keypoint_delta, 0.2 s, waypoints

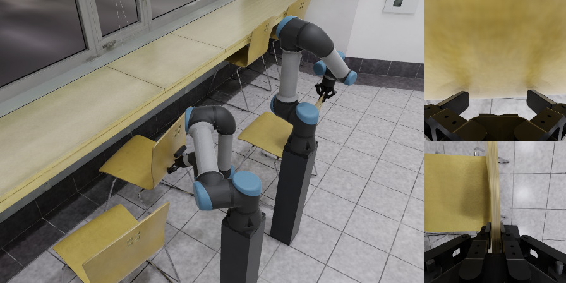R 655 1159 1873, -10 99 6, 81 11 -57, 10. L -245 1469 1629, -70 61 39, 48 0 88, 85. Camera 1249, 0 62 78, 100 0 0

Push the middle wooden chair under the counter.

R525495488509501499491499509 L476500512496500497500500495
